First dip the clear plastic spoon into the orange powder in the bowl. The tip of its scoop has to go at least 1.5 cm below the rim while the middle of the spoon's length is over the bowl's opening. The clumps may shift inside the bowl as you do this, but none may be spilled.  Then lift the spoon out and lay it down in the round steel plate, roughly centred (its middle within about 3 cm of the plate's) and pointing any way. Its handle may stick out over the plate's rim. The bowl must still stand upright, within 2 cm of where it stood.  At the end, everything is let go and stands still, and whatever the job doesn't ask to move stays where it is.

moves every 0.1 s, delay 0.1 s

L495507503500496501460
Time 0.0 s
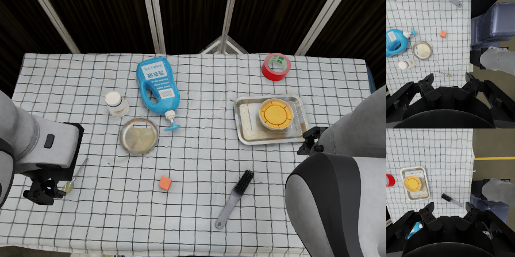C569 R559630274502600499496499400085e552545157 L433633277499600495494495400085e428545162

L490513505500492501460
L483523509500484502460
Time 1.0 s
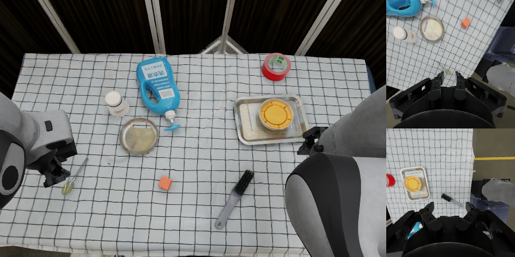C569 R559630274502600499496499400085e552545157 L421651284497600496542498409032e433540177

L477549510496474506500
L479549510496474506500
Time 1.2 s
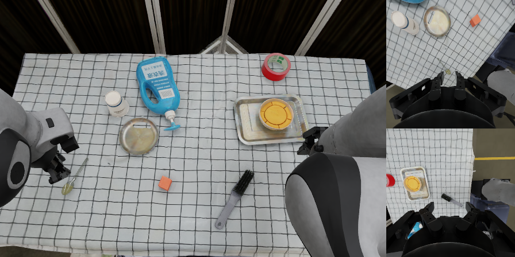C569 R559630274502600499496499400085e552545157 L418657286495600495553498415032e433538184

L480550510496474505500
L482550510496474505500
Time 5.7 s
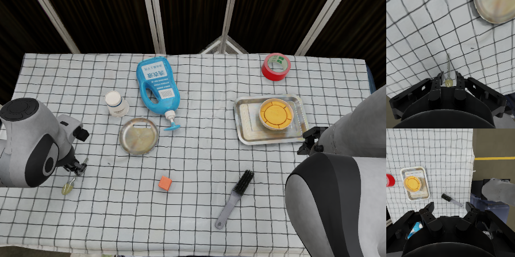C569 R559630274502600499496499400085e552545157 L408695291493599484591500458032e422543227

L501500497
L501500497
L501503498
L500506499
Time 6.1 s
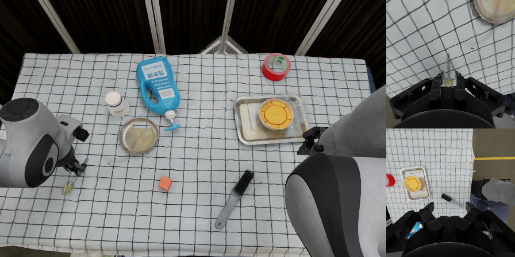C569 R559630274502600499496499400085e552545157 L408695291493599484591500458032e422543227

L499507501
L499510502
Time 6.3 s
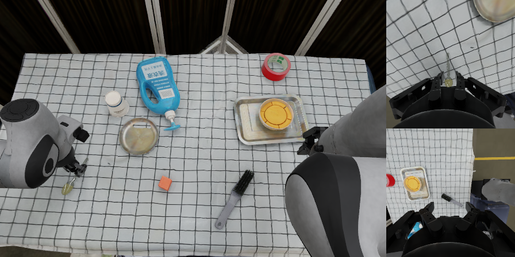C569 R559630274502600499496499400085e552545157 L408695291493598484591500458032e422543227

L499512504
L499514504
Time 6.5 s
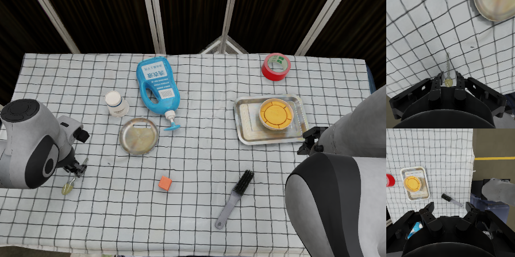C569 R559630274502600499496499400085e552545157 L408695290492598484591500458032e422543227

L499517505
L500519504
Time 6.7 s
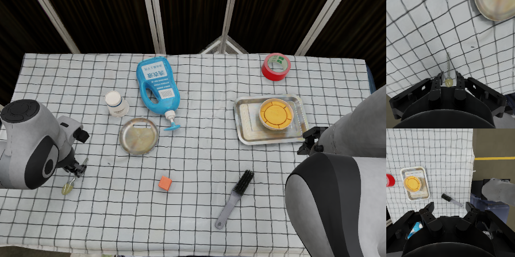C569 R559630274502600499496499400085e552545157 L408695290492598484591501458032e422543227

L500520504
L501521504
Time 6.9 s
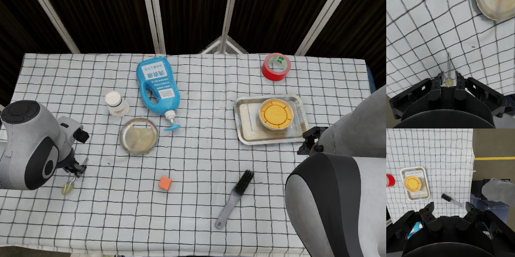C569 R559630274502600499496499400085e552545157 L408696290492598485591501458032e421544228

L501519505
L501517505
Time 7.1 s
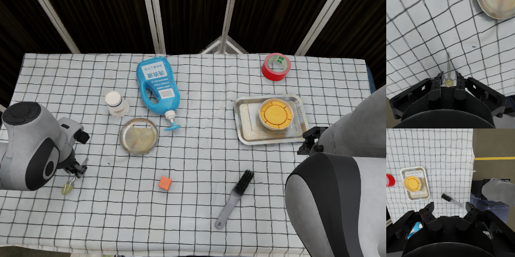C569 R559630274502600499496499400085e552545157 L408697290492598485591501458032e421544229

L501516506
L501515506
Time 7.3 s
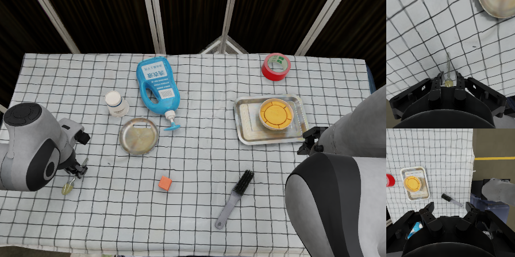C569 R559630274502600499496499400085e552545157 L408698290492598484591500458032e421544230

L500514506
L500514506
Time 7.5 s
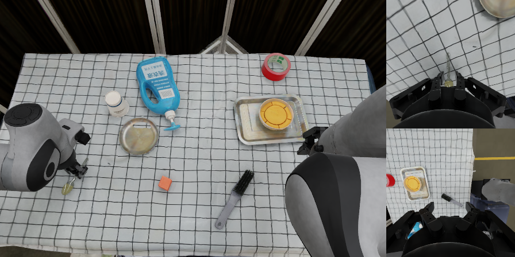C569 R559630274502600499496499400085e552545157 L408698290492598484591500458032e421544230

L501514506
L501515506
L501515507
L501515506
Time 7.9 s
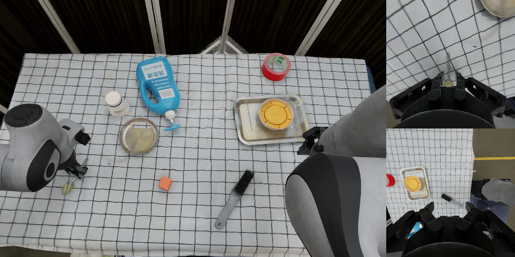C569 R559630274502600499496499400085e552545157 L408699290492598485591500458032e420545230

L501515507
L501515507
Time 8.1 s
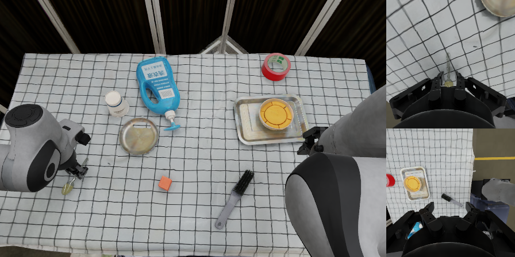C569 R559630274502600499496499400085e552545157 L408699290492598484591500458032e420545231

L501514507
L501514507
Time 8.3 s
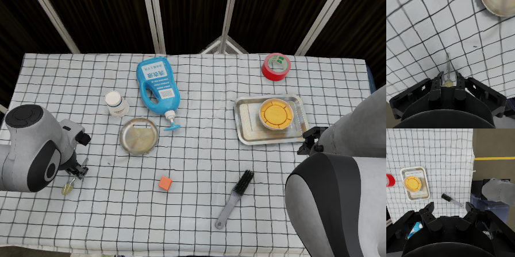C569 R559630274502600499496499400085e552545157 L408699290492598484591500458032e420545231

L500513507
L500513507
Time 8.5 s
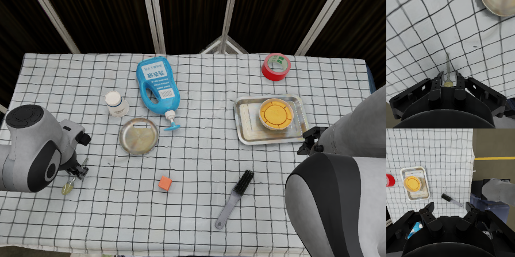C569 R559630274502600499496499400085e552545157 L408700290492599485591500458032e420545231

L500512507
L500510506
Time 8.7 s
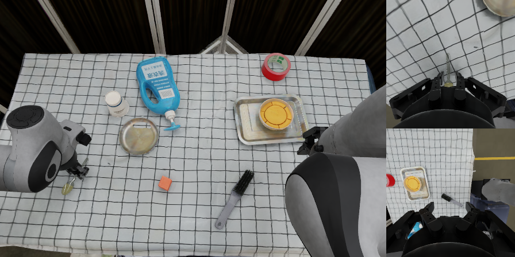C569 R559630274502600499496499400085e552545157 L408700290493599485591500458032e420545232

L500506505
L500502503
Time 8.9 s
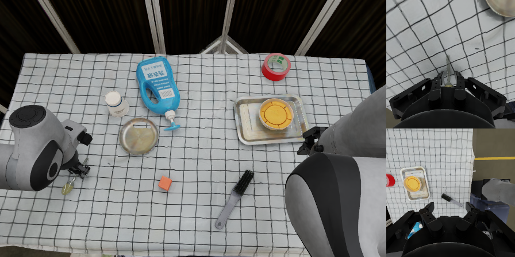C569 R559630274502600499496499400085e552545157 L408702291493598484591500458032e419547234

L500500500
hold
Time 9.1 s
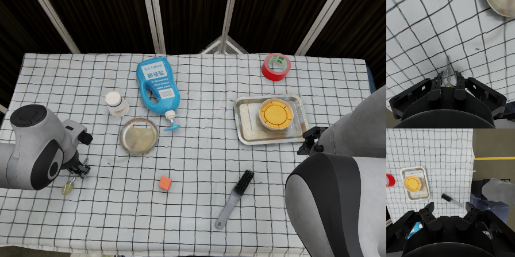C569 R559630274502600499496499400085e552545157 L408702291493598484591500458032e419547235

L500499500
L500498499
L500497499
L500496499
L500495498
L501494498
L501494498
L501493497
L501492497
L501491496
L501490496
L501489496
L501489496500500500468
L501488496500500500468
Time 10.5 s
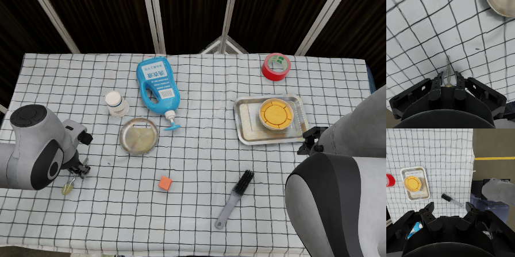C569 R559630274502600499496499400085e552545157 L408702291493598484591500458032e420547234

L501488496500500500468
L499485496501499500482e504492483
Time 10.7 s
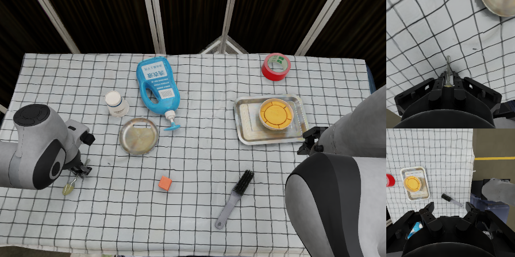C569 R559630274502600499496499400085e552545157 L410702291492598483590499457013e420547234

L500500500500500500500
hold
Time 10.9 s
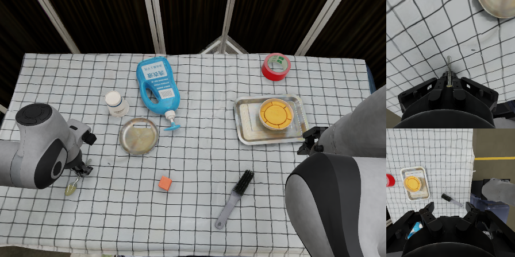C569 R559630274502600499496499400085e552545157 L410702291492598483590500456008e420547234

hold
L501500500500500500514
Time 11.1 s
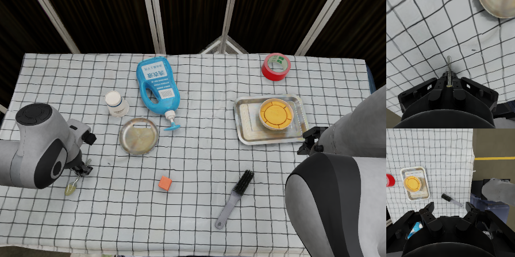C569 R559630274502600499496499400085e552545157 L410702291492598483590500456008e420547234

hold
hold
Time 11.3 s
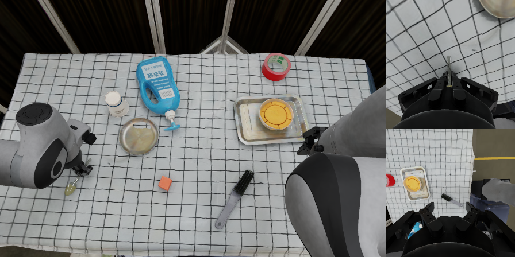C569 R559630274502600499496499400085e552545157 L410702291492598483590500456012e420547235

L501500499500500499492
L501499498500500499486
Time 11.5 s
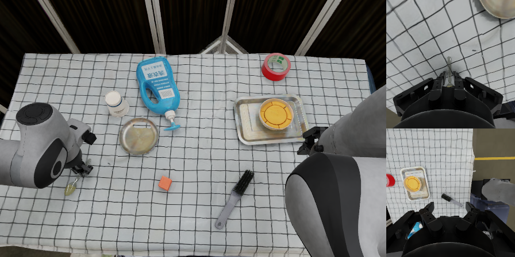C569 R559630274502600499496499400085e552545157 L410702291492598483590500456022e420547235

L501499498500500499486
L497497499
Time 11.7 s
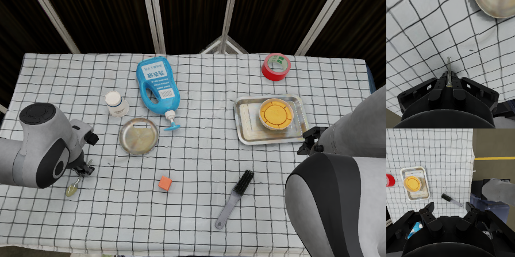C569 R559630274502600499496499400085e552545157 L412702291492598482589500455009e421547235

L496497498
L496497498
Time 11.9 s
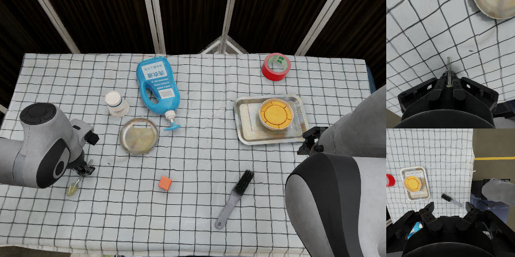C569 R559630274502600499496499400085e552545157 L412702291492598482589500455008e421547235

L496488498501499499492
L496478498501499499492
L499456499503503498492
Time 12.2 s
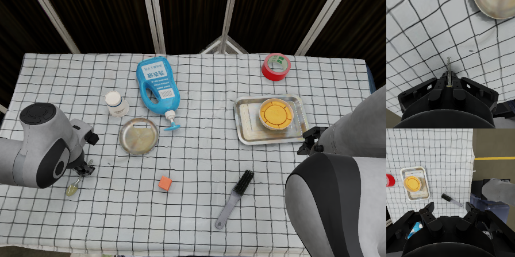C569 R559630274502600499496499400085e552545157 L411702291492598483590500456008e421547234

L503433500505508497492
L516417501508513496492
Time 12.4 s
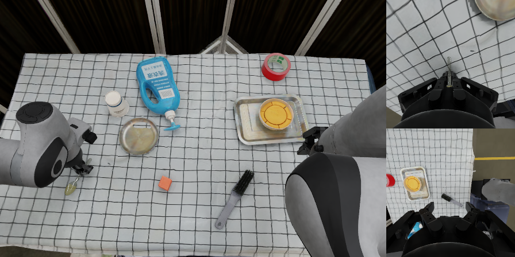C569 R559630274502600499496499400085e552545157 L411700292492598484589499455008e421545232

L516429497507511497492
L525430493508513496492
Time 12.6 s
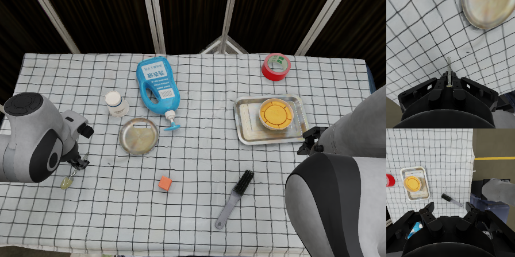C569 R559630274502600499496499400085e552545157 L412690296493599487586500450008e424542225

L534447490507513495492
L543458493506514494492
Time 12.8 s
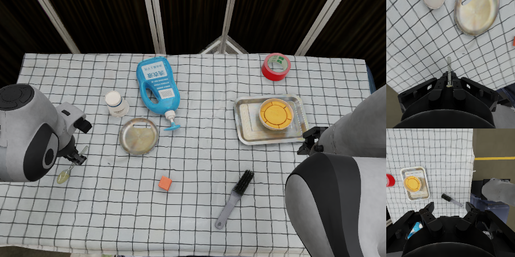C569 R559630274502600499496499400085e552545157 L414681297494599492584501445008e427539216

L549466495506514494492
L539476493504510495492
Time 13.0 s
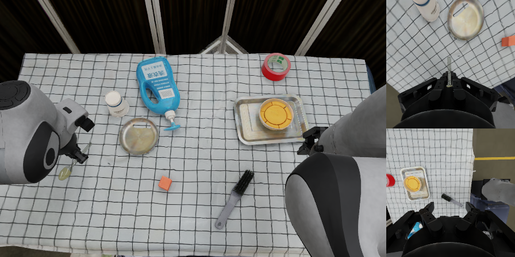C569 R559630274502600499496499400085e552545157 L419675298495600496580501440008e429538211

L540482495504510495492
L541485496504511494492
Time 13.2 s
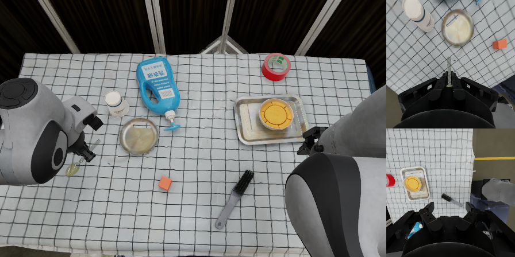C569 R559630274502600499496499400085e552545157 L426673299497600498577502436008e431538208

L547486499505512493492
L538487498504510494492
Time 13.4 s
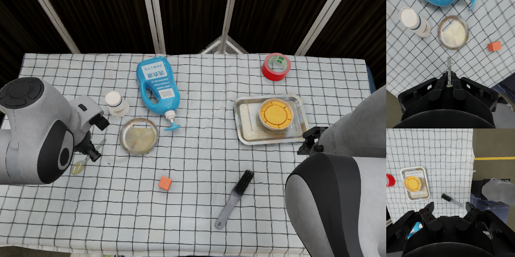C569 R559630274502600499496499400085e552545157 L431672300499600500573501432008e431538207

L540487501505510494492
L542486503505511494492
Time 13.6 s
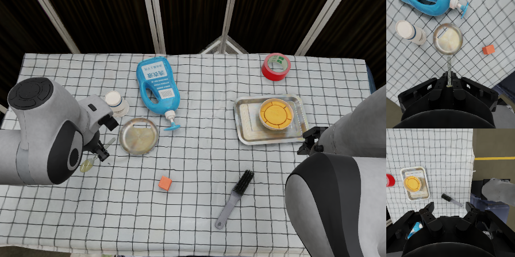C569 R559630274502600499496499400085e552545157 L436672301501600501570500429008e432538207

L547486507506512493492
L539487504505510494492
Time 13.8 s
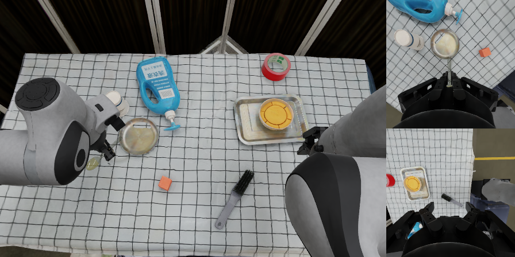C569 R559630274502600499496499400085e552545157 L442671302503600503567500425008e433538207

L541488505505510493492
L543489507505511493492
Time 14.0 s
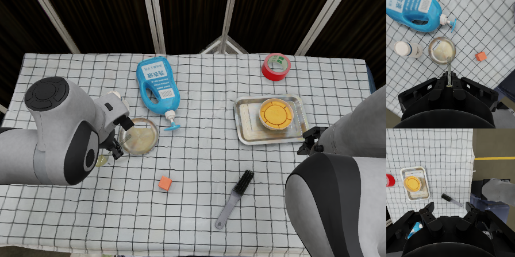C569 R559630274502600499496499400085e552545157 L447670303505600505563501422008e433538207

L548490509505513492492
L539492507503510493492
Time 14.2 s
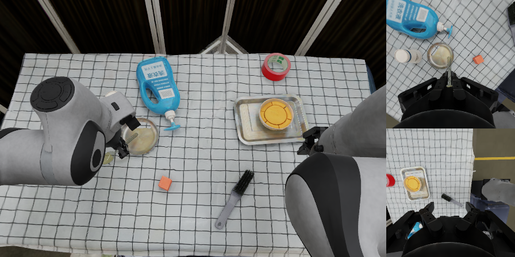C569 R559630274502600499496499400085e552545157 L453669304508599507559501419008e434538207

L541494509503510493492
L543495511503511492492
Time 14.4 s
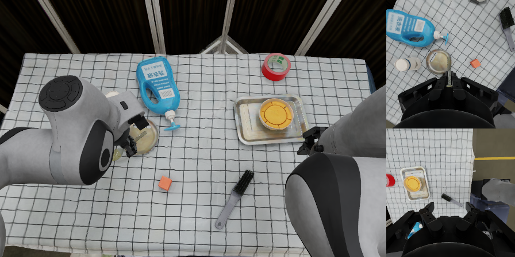C569 R559630274502600499496499400085e552545157 L458667306511599509555502417008e434538207

L549495513503513491492
L541497510502510492492
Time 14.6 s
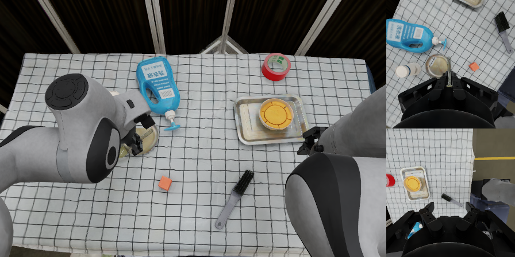C569 R559630274502600499496499400085e552545157 L463667307514599510551502414008e435538208

L543497510502511492492
L545496511503511492492
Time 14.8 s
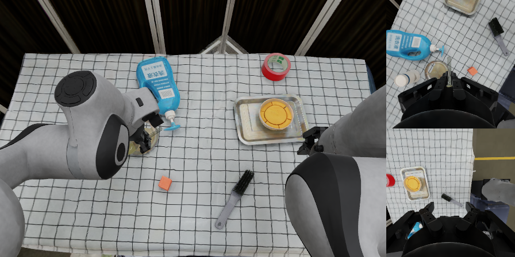C569 R559630274502600499496499400085e552545157 L469666309517598510547501412008e435538210

L550495513503513491492
L542495510502510492492
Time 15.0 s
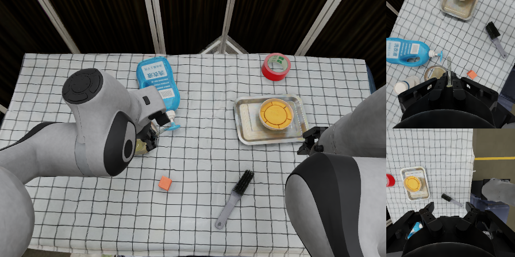C569 R559630274502600499496499400085e552545157 L474666310520597510543501410008e436539212

L544495510502511492492
L545495512502511492492
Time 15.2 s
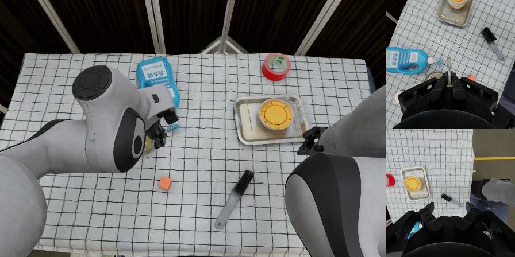C569 R559630274502600499496499400085e552545157 L480666312523597510538501408008e437539215

L550494513503513491492
L542494510502510492492
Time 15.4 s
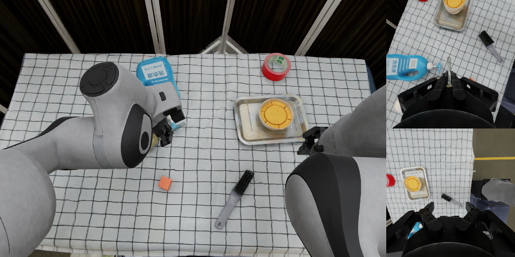C569 R559630274502600499496499400085e552545157 L485665314526596510534500406008e437540217

L544494511502511491492
L546494511502511491492
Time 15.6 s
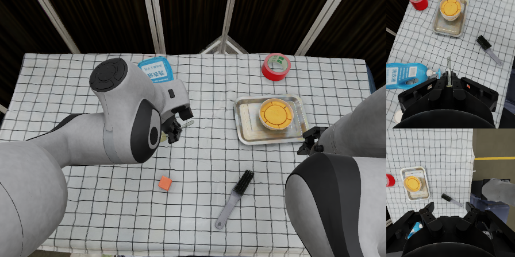C569 R559630274502600499496499400085e552545157 L491665315530595509529500404008e438541220

L551492513502513490492
L543493509502510492492
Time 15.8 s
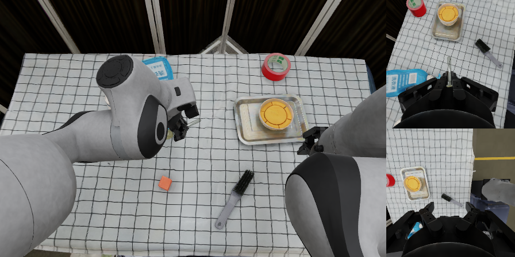C569 R559630274502600499496499400085e552545157 L496665317533594509525501403008e439542222

L545493509501511491492
L547493510501512491492
